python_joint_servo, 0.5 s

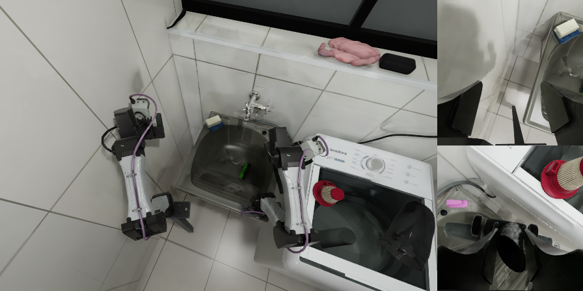R joints 4 52 72 -88 51 68, 139 -331 282, 29 -76 -58, -95 -30 -9, 37. L joints 16 58 75 -50 14 9, 278 270 318, 85 -2 -53, -1 -100 1, 87. Camera -192 -15 985, 50 0 -87, 0 -100 0
right.servo_j([0.071, 0.907, 1.262, -1.542, 0.891, 1.193])
right.gripper.move(0.037)
left.servo_j([0.272, 1.011, 1.304, -0.874, 0.246, 0.150])
left.gripper.move(0.087)

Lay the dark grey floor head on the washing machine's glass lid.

right.servo_j([-0.380, 0.871, 1.417, -1.490, 0.834, 0.968])
right.gripper.move(0.000)
